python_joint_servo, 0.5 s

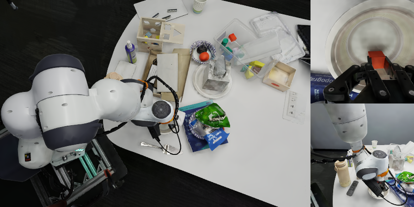R joints -30 23 11 -145 11 178 -25, 461 -159 29, 18 2 -98, 12 99 5, 28. Camera 280 -306 1076, 15 23 -96, 84 -55 0
arm.servo_j([-0.525, 0.399, 0.184, -2.532, 0.200, 3.098, -0.445])
arm.gripper.move(0.028)

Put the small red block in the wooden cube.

arm.servo_j([-0.506, 0.122, 0.179, -2.589, 0.178, 2.871, -0.389])
arm.gripper.move(0.000)
